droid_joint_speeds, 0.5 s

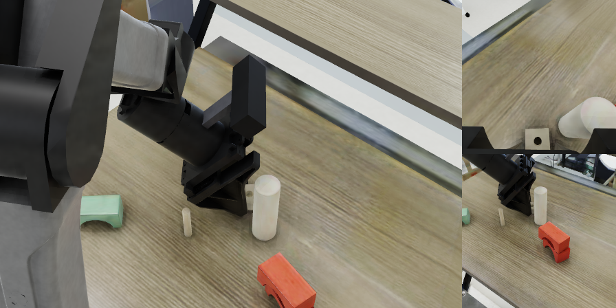R joints 31 106 59 -36 46 78, 326 86 13, 45 -57 -69, -78 -63 2, 40. Camera -18 -200 621, 49 42 -76, 65 -76 0

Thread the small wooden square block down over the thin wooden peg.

[-0.01, -0.06, 0.08, -0.08, -0.02, -0.02, 0.46]
